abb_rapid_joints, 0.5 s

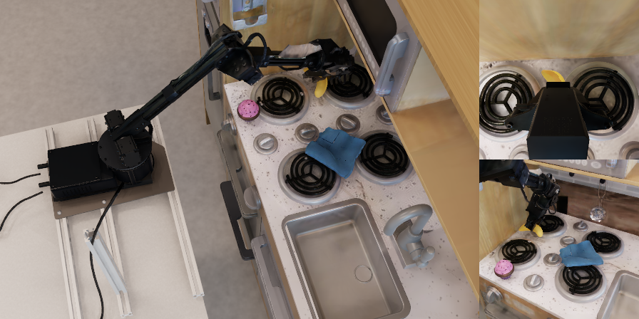R joints 13 58 -29 31 61 -93, 441 170 47, -3 45 -89, 100 1 -3, 23. Camera 81 -606 1148, 11 48 -87, 98 -22 0
MoveAbsJ [12.5,58.2,-29.4,31.3,60.9,-93.1], vmax, fine, tool0;
g_MoveTo 22.6;

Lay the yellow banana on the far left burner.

MoveAbsJ [14.2,55.6,-25.2,27.3,48.2,-72.1], vmax, fine, tool0;
g_MoveTo 12.6;
